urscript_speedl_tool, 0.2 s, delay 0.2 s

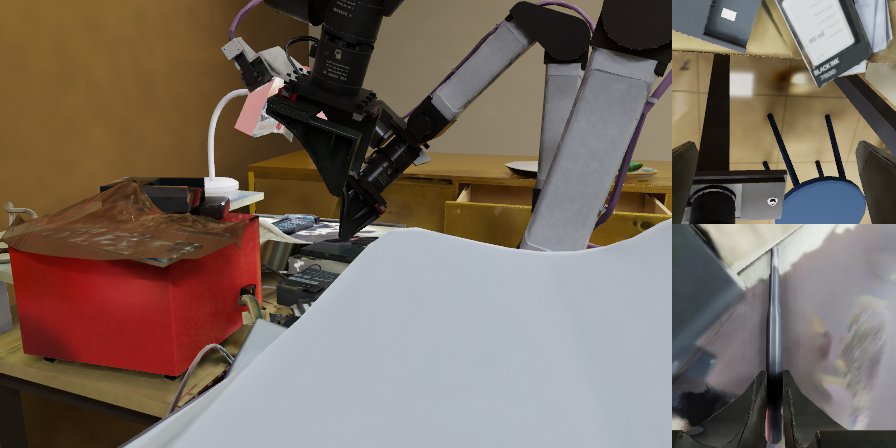R 13 259 978, -72 65 -23, -29 2 96, 8. L 7 97 646, -27 93 24, 27 -17 95, 86. Camera 321, 0 24 97, 100 0 0

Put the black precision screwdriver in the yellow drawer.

speedl(in_tool([0.000, 0.101, -0.143, -0.22, -0.05, 0.16]), a=5) # right
rq_move(255) # right
speedl(in_tool([0.000, 0.000, 0.000, 0.00, 0.00, 0.00]), a=5) # left
rq_move(0) # left
